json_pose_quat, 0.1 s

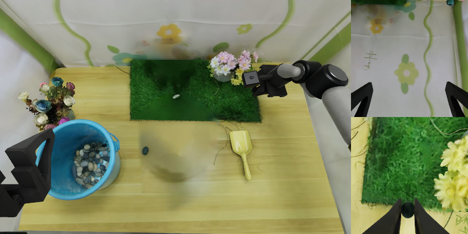R 531 -223 83, 0 31 -95, 99 15 5, 15. L 282 253 464, 80 -1 -60, 0 100 -2, 89. Camera 219 35 731, 33 2 -95, 1 -100 -2
{"right": {"position": [0.531, -0.223, 0.083], "rotation": [0.102, -0.642, -0.750, -0.121], "gripper": 0.015}, "left": {"position": [0.282, 0.253, 0.464], "rotation": [0.449, -0.007, 0.894, -0.009], "gripper": 0.089}}

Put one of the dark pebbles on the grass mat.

{"right": {"position": [0.527, -0.219, 0.096], "rotation": [0.102, -0.645, -0.748, -0.121], "gripper": 0.009}}
